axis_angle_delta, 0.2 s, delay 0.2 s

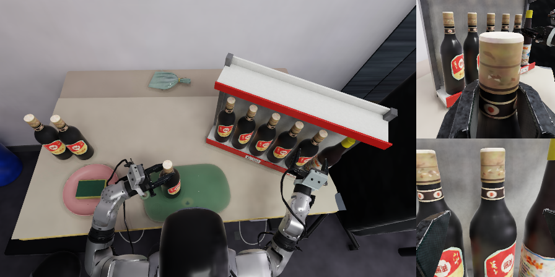R 300 -387 221, 89 -42 19, -43 -90 -1, 81. L 267 65 212, 40 -91 12, -92 -40 2, 28. Camera 12 15 855, 49 -10 -87, -5 -100 8

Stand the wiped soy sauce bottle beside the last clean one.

right position: 0.0 0.0 0.0; rotation: 0.66 -0.50 0.55 0.1; gripper: 8.2
left position: 2.3 4.2 4.0; rotation: -0.18 -0.37 0.91 10.6; gripper: 0.0
